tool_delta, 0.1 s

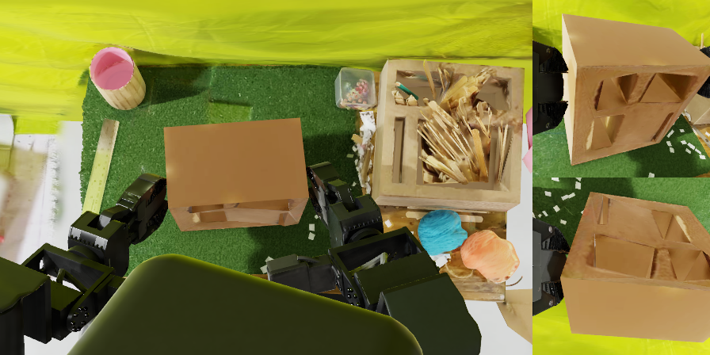R 68 1106 178, -30 75 59, -14 -65 75, 0. L -145 1104 162, 43 66 61, -5 70 -71, 0. Camera 1257, 0 99 16, 100 0 0

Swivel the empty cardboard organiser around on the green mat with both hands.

R496499499500502500500 L498502498500502499500
